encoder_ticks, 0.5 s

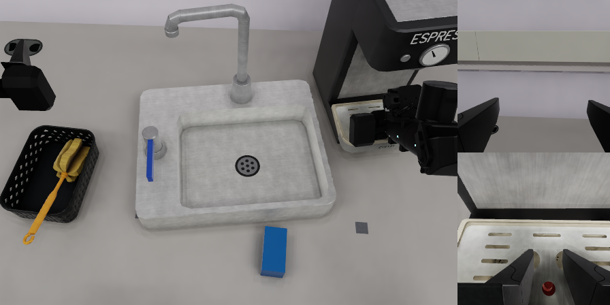R joints -2 127 55 33 -9 -7, 499 -307 48, 78 15 -60, 18 -98 0, 29. L joints 0 59 29 33 0 -1, 375 329 339, 100 2 -1, 2 -100 -2, 80. Camera -4 -6 710, 52 2 -85, 4 -100 0
2025,3495,2671,2423,1944,1970,29,2051,2718,2375,2421,2051,2038,80

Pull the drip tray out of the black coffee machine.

2018,3392,2676,2116,1968,1938,28,2051,2718,2375,2421,2051,2038,80
